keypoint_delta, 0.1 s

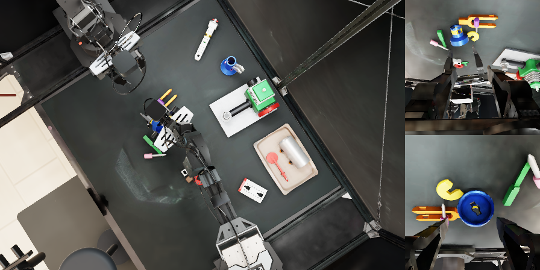R -132 992 73, -48 84 25, -61 -11 -79, 67. L -193 852 197, 38 80 -46, 73 5 69, 44. Camera 1059, 0 100 4, 100 0 0

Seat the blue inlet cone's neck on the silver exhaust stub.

R496500497497500500500500498 L500499502504503508496505503
